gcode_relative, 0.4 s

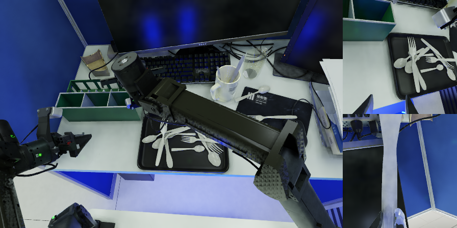R 422 202 252, 81 45 -38, -41 89 18, 9. L 212 299 206, 62 -47 -63, -18 -87 47, 31. Camera -2 3 723, 49 11 -87, 7 -99 -9

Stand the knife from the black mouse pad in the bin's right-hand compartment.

T1 G91 G1 X2.1 Y14.0 Z-18.1 A-0.2 B-1.3 C3.6 S0.0
T2 G91 G1 X0.0 Y0.0 Z0.0 A0.0 B0.0 C0.0 S29.9
